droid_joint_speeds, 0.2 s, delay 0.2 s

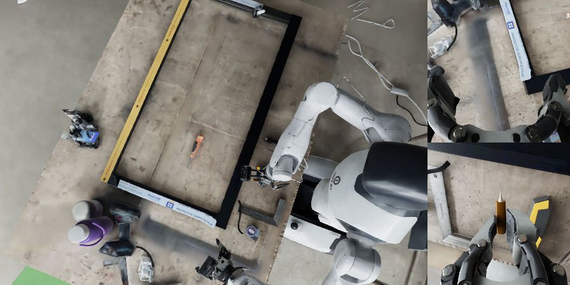R joints 13 -77 -21 -101 67 56 10, 358 66 79, 19 25 -95, 19 -96 -21, 13. L joints 83 -39 -115 -111 27 -10 -65, 482 433 259, 80 -18 -57, -23 -97 -2, 120. Camera 541 211 1451, 6 -17 -98, -94 -35 0

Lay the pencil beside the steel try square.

[0.08, -0.47, -0.40, 0.11, 1.15, -0.48, -0.73, 1.00, 0.00, 0.00, 0.00, 0.00, 0.00, 0.00, 0.00, 0.00]
